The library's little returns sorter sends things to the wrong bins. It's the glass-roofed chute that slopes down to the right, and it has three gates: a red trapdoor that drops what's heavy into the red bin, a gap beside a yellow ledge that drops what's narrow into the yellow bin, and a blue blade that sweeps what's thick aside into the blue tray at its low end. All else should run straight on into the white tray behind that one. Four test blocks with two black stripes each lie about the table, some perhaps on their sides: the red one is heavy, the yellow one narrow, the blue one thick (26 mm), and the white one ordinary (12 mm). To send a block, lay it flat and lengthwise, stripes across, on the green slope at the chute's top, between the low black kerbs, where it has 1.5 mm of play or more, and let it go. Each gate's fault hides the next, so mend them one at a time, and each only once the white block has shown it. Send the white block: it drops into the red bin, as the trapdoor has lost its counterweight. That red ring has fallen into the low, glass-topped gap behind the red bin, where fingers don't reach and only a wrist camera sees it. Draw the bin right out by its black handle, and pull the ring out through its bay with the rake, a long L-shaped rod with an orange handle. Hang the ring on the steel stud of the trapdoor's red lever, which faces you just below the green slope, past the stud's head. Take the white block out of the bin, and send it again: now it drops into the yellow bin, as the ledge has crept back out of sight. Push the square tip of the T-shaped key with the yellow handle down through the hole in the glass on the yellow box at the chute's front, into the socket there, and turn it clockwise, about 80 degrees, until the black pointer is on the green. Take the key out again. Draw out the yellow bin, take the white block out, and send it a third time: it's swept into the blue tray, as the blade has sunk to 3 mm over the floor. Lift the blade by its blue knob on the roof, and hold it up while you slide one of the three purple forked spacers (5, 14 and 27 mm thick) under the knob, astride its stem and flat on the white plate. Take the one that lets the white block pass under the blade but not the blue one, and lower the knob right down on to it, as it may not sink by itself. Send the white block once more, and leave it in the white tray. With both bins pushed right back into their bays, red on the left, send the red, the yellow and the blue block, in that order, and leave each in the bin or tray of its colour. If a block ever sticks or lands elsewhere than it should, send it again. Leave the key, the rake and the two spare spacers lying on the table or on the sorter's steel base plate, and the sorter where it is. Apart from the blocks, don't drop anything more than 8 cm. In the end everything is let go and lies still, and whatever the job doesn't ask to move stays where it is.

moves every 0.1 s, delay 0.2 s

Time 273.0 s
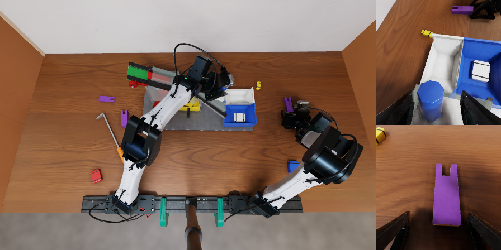C571 R623726343497559581600502503063 L542690354574564522519512403051

R508495507501502498500 L501493509503498499500
R508496506501502498500 L500493508503498499500
R509495506501502497500 L500494508503498499500
R509495506501502497500 L500494508502498499500
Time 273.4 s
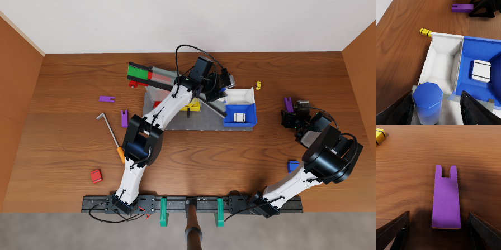C571 R624726344497558581600502503063 L543692354574564522518512402051

R507496505501501498500 L500495507
R505496504 L500495506
R503497502 L499495505
R502498501 L499495504
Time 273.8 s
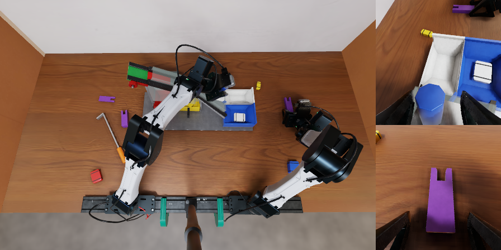C571 R625726345499558581600500502063 L544692355574563522519512403051

L499496503
L499497502
hold
hold
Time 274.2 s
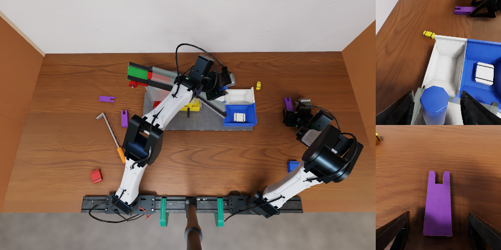C571 R626725346499558582600500501063 L544691356574563524520513403051

R500500500500500500460 L500499500501500500460
R500500500500500500460 L500499500501500500460
R500500500500500500460 L500500500500500500471
R500500500500500500472 L499500499499500500476
